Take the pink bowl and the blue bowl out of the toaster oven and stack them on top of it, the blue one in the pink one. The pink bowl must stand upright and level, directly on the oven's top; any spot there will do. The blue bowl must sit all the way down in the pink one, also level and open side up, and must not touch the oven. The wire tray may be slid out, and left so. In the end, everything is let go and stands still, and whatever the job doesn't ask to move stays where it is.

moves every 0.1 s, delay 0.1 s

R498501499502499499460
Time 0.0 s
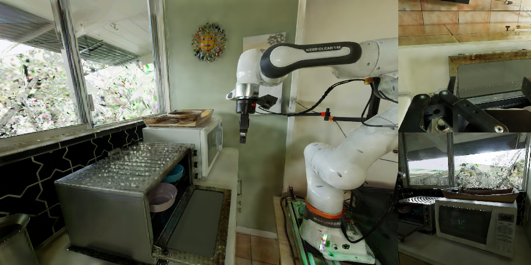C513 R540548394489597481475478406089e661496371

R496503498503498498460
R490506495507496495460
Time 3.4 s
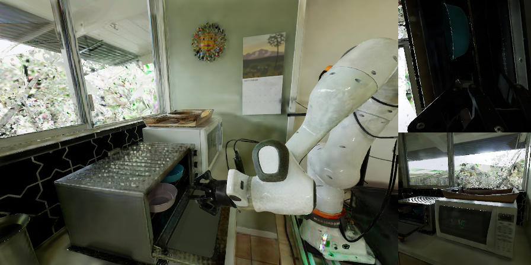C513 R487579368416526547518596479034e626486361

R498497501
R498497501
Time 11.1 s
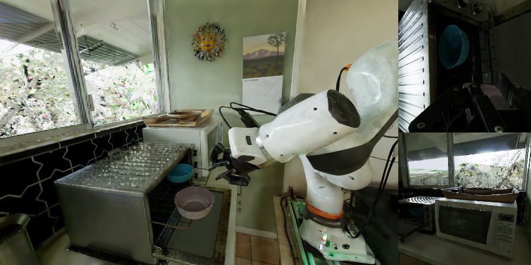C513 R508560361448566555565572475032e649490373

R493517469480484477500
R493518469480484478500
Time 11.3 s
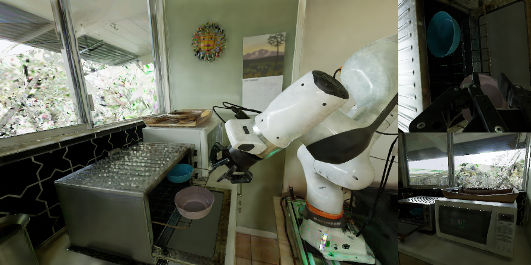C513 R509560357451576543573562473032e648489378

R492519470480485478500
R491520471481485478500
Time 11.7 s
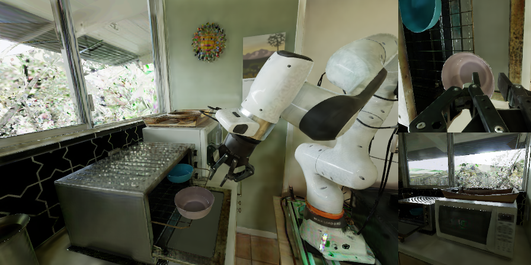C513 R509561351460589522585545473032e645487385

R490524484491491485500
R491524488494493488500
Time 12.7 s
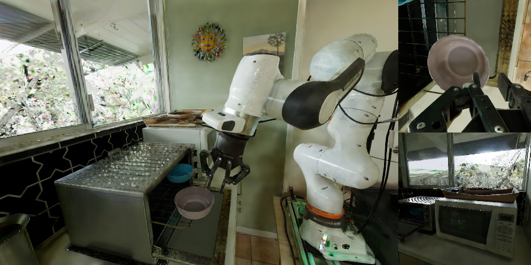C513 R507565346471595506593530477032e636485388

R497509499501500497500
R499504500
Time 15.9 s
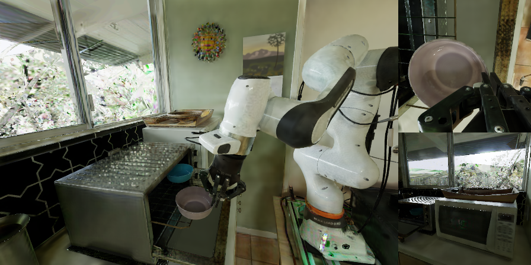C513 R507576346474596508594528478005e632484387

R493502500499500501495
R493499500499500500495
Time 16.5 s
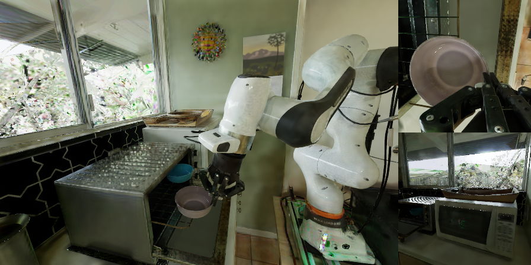C513 R506574346472596507593529477004e632484387

R495446506
R494437512
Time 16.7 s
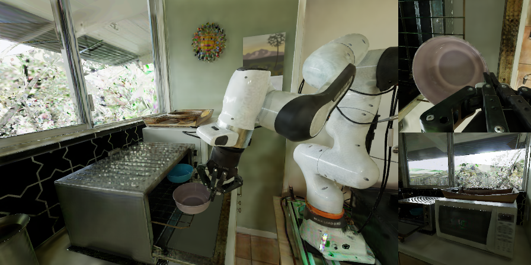C513 R505568347472596508593529476004e633484387

R492433516
R491439518
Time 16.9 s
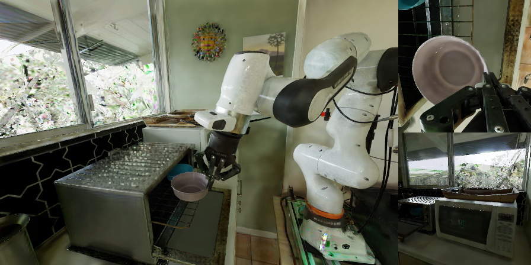C513 R503559350471595509592530476004e634484388

R490445518499498498496
R491460514499498497496
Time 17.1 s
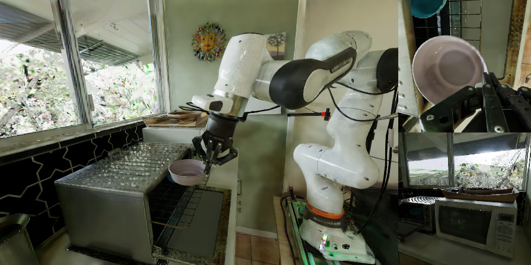C513 R502550353471595509592530476004e635484389

R493471509499498497496
R496483504499497497496
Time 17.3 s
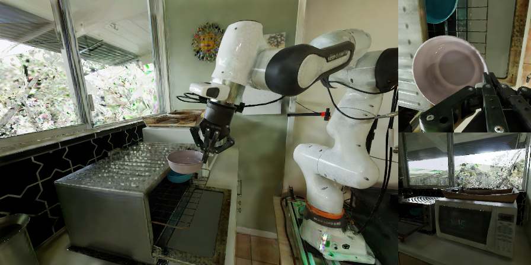C513 R501546355471595509592531476004e635484389

R497491500499497497496
R498496498499497497496
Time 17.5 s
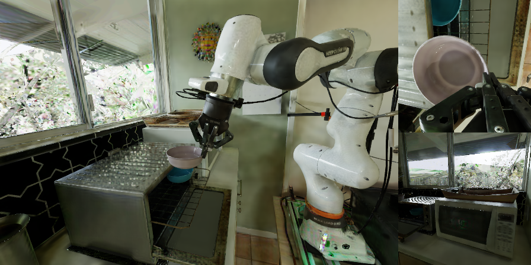C513 R501543356470595508592531476004e635484389

R498498497499498497496
R498498497499498497496
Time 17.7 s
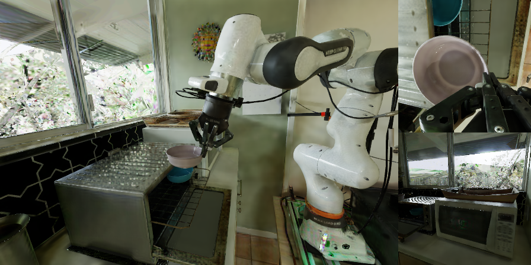C513 R501543356471595508592531476004e635484389

R498498496499498497496
R498499497
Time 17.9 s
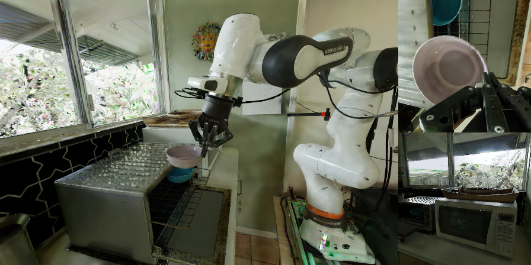C513 R501543356472596508593530477004e634484389

R499499499
hold
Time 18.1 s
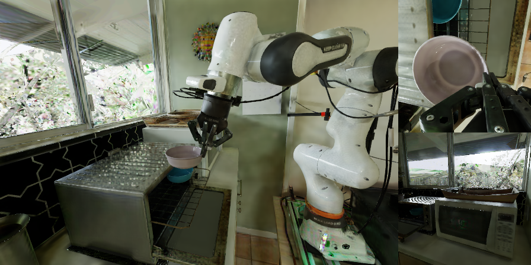C513 R500542355473596507593528478004e633484389

hold
hold
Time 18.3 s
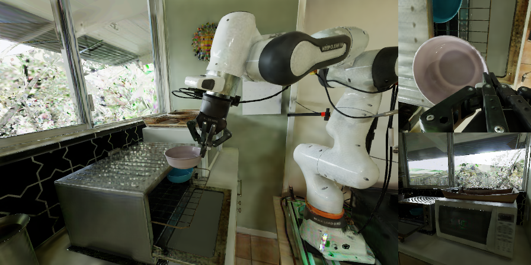C513 R500542355473596507594528478004e632484389

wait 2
R495501503
R490501506
R477502513
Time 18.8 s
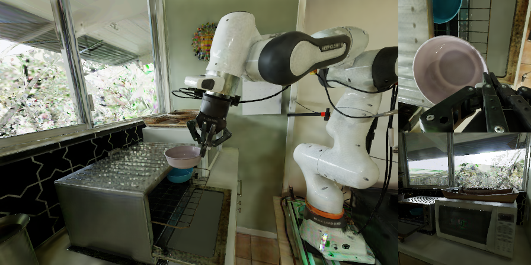C513 R500542356473596507594528478004e632484388

R465503519
R464503517
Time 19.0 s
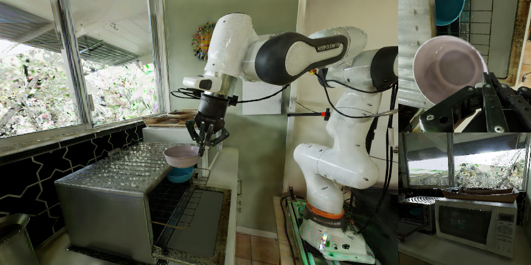C513 R497542359474596507594527478004e630483388

R458504517
R454504517
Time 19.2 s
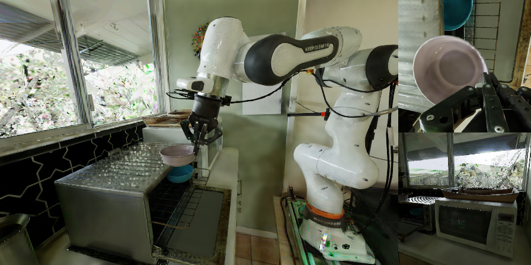C513 R493543362475597507594526477004e626483388

R450504519
R458503514
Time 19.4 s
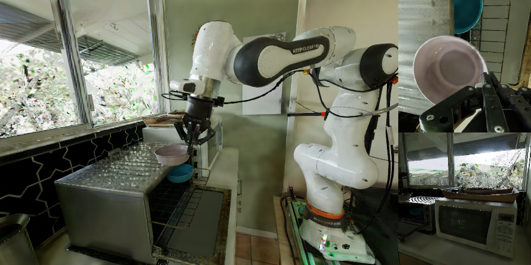C513 R488543364475597507594526477004e623482387

R459505513
R462506511
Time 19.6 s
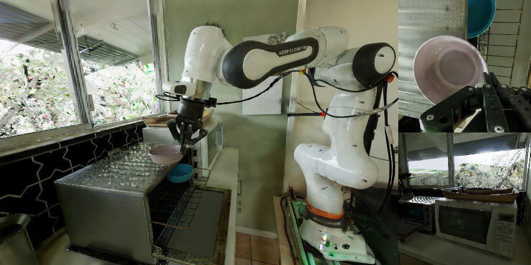C513 R482544368475597508594526477004e617482386

R464506510
R467505509
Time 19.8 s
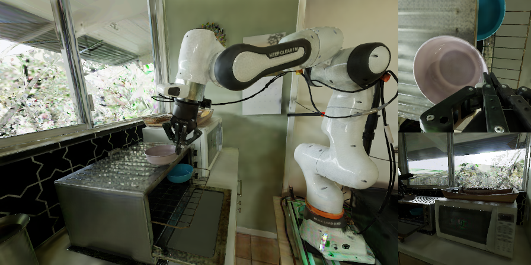C513 R479545370475597508594526477004e614482385

R471506507
R475507505
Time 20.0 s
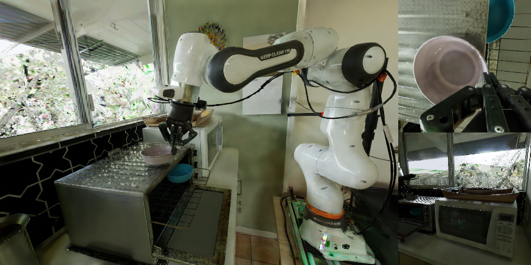C513 R474546372475597508594526477004e610482385

R479507503
R482506502
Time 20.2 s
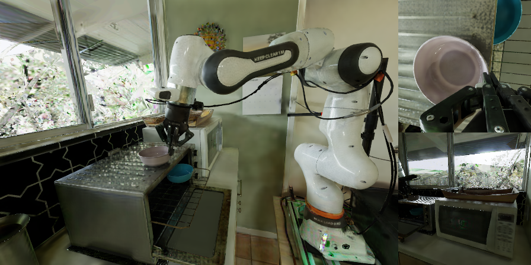C513 R472548373475597508594526477004e608482384

R484505501
R486505500
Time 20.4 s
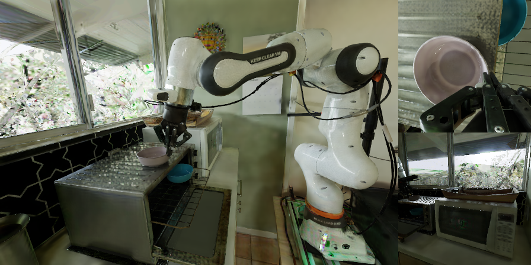C513 R471548374475597508594526477004e607483384

R488508500
R489511499
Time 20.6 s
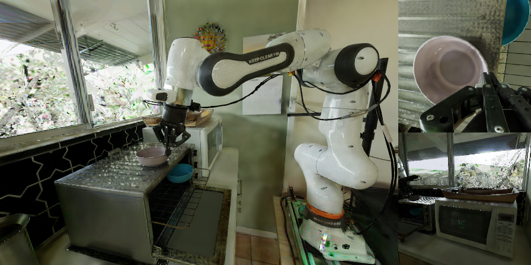C513 R470548374475596508594526478004e607483384

R490511499
R491511498
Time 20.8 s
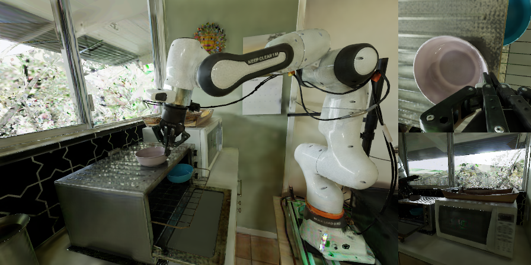C513 R470548374474596508594527478004e606483384

R492511498
R493511498
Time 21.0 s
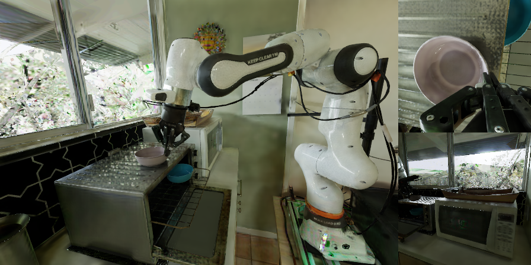C513 R469548374474596508594527478004e606483384

R493511498
R493511498
R494510498
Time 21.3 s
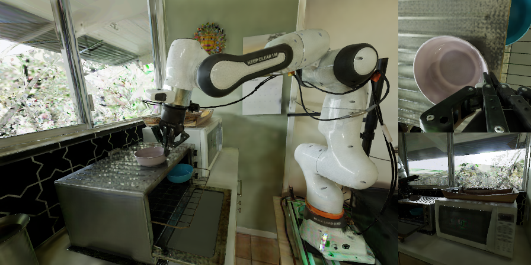C513 R469548374474596508594527478004e606483384

R496510498
R496510498
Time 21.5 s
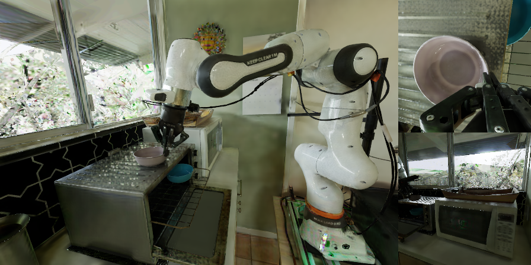C513 R469548374473596508593528478004e606483384

R496510498
R498505499500500500528
R500501499500500500528
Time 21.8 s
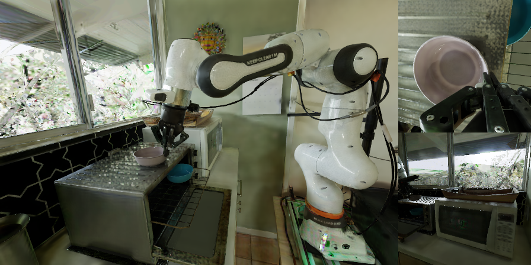C513 R469548374473596508593528478006e606483384

R500499499500500500526
R500496499500500501516
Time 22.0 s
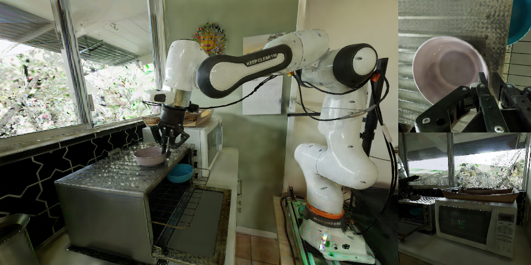C513 R468549374474596508594527478020e606483384

R502488499500500501507
R503480499
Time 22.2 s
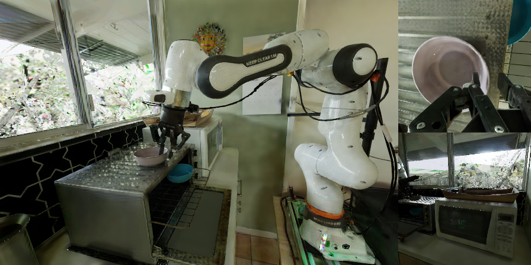C513 R468549374474596508594527478032e606483384

R510473501
R518469503
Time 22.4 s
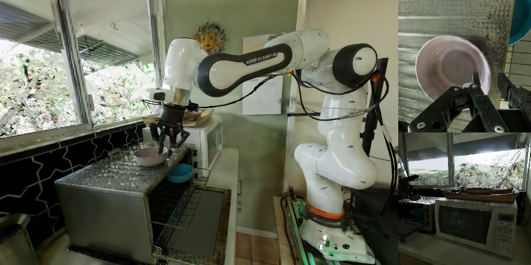C513 R468546374473596508593528477032e606483384

R533474509
R545481514500500502500
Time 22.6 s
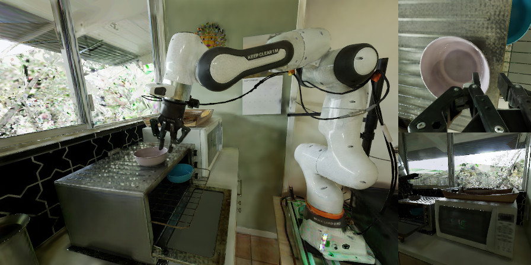C513 R469543375473596508593528477032e607483384

R556496521
R564510525501500503500
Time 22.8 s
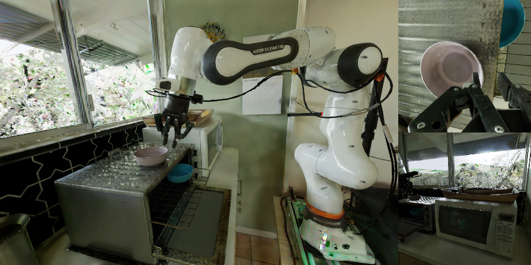C513 R475540378473596507593528477032e614482386

R561526527501499503500
R552537528502499504500
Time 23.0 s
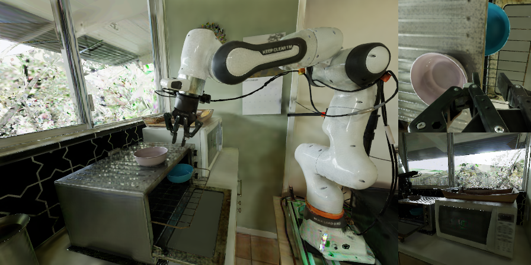C513 R483542382473596507593527476032e621482388

R536548526502499505500
R523555523502499505500
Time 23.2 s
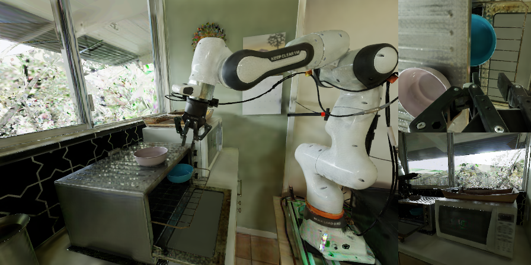C513 R489548386473596507593528476032e627483389

R513552517502499505500
R507546513502499504500
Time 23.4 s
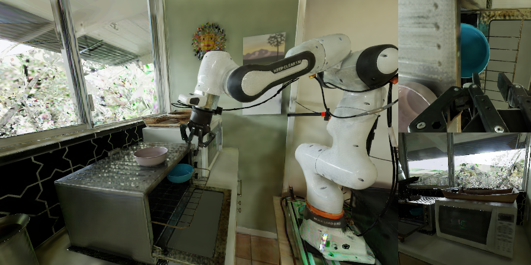C513 R491554388472596507593529476032e629483390

R504531508502499504500
R501519505502499503500
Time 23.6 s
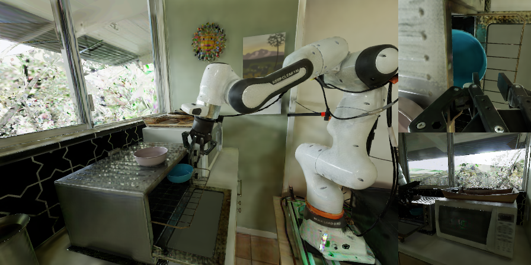C513 R492563390471596507592530476032e630483390

R500508503502499503500
R499503502503499503500
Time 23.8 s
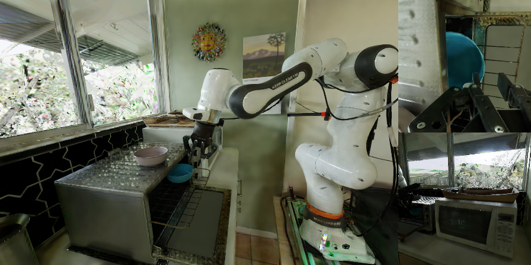C513 R492565390471596507592530476032e630483390

R499501502503499503500
R499501502503499503500
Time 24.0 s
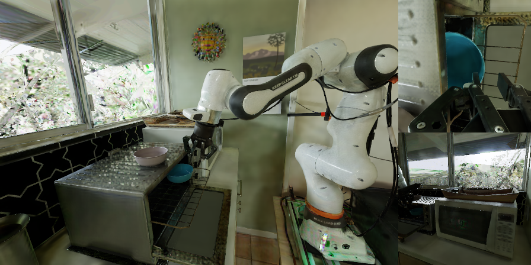C513 R492565391471595507592530476032e630483390

R500501502502499503500
R500501502502499502500
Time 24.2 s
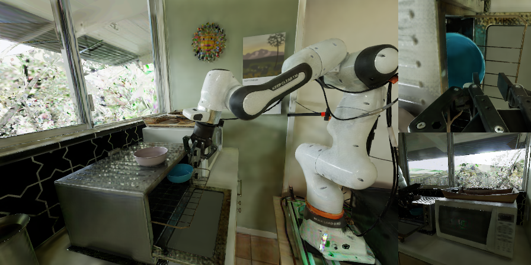C513 R491565391470595507592531477032e630483390

hold
hold
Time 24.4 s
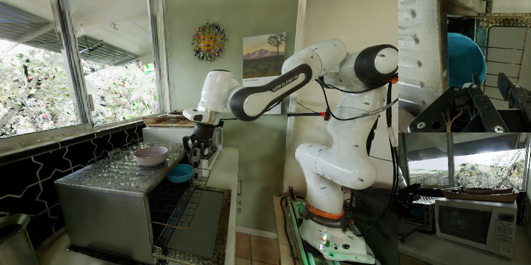C513 R491565391470595508592531478032e630483390

R502499500
R502498500
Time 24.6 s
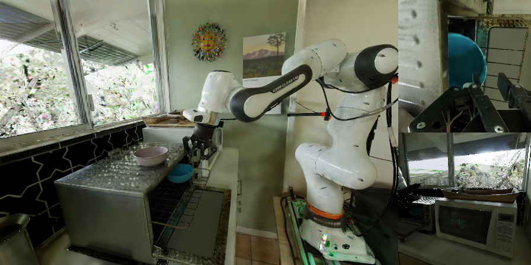C513 R491565391469595508592532478032e630484390

R502498500
R501498500
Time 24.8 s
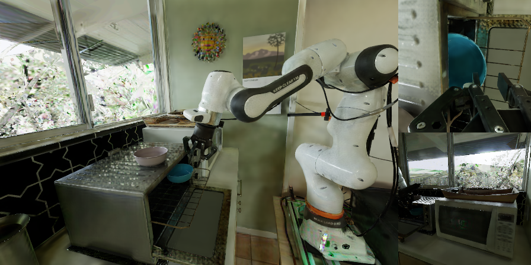C513 R491565391469595508592532478032e630484390

R501499499
hold
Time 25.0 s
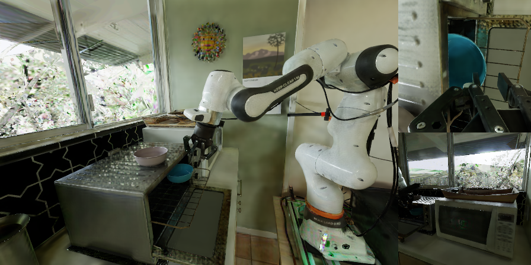C513 R491565391469595508592532478032e631484390

hold
hold
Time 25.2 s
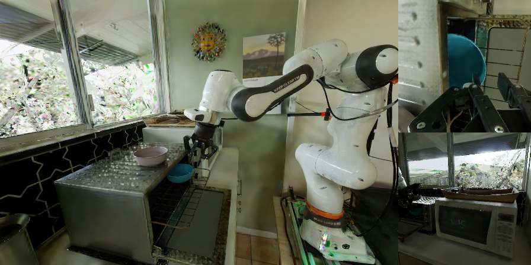C513 R492565391469595508592532478032e631484390

hold
R498507499
R497513499
R494519500
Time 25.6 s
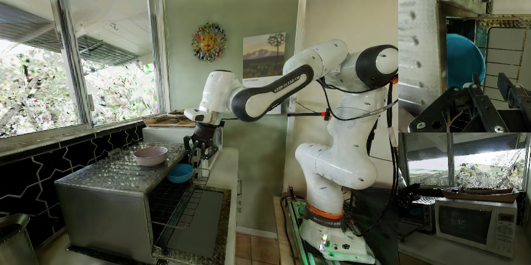C513 R492565391469595508592532478032e631484390

R491524501
R490523502
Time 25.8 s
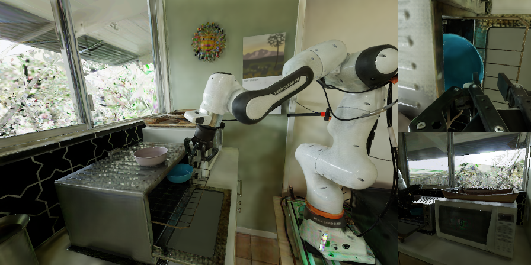C513 R492568391469595508592532478032e630484390

R490520502
R491515502
